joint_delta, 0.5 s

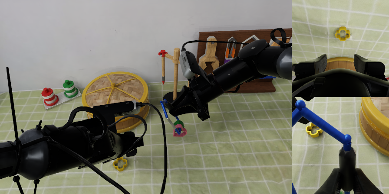R joints 13 118 -86 59 64 -101, 384 -30 132, -4 78 -63, 100 2 -3, 12. L joints -40 92 -49 38 32 -78, 308 122 85, 51 1 -86, -9 99 -5, 56. Camera 18 20 539, 71 4 -70, -1 -100 -7

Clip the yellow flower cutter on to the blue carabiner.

R500500500500500500488 L509512504515518486501
